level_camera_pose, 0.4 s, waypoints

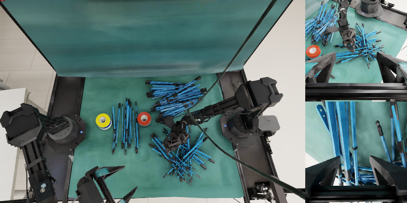R 99 937 174, -25 85 -46, 74 47 47, 45. L -78 615 25, 74 43 51, 58 -1 -82, 70. Camera 980, 0 90 43, 100 0 0
R525734293475585454574547547045 L481654256574543551558499418070

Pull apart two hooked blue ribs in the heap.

R524734292475584453573549548045 L481654256574544551558499418070
